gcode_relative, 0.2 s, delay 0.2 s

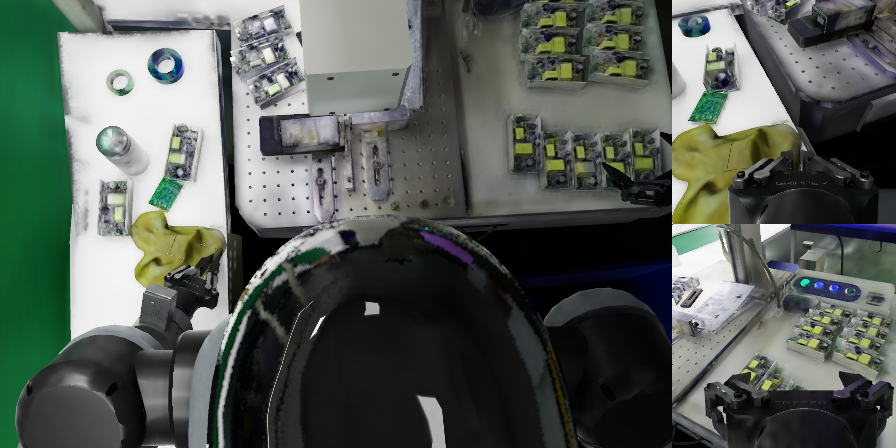R 304 -454 172, 75 33 -58, 41 -91 1, 102. L 194 219 15, 62 -25 -74, -37 -93 0, 9. Camera 32 17 1052, 20 -1 -98, -6 -100 0

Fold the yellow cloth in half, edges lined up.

T2 G91 G1 X0.8 Y2.9 Z16.1 A0.0 B-0.1 C0.0 S0.0
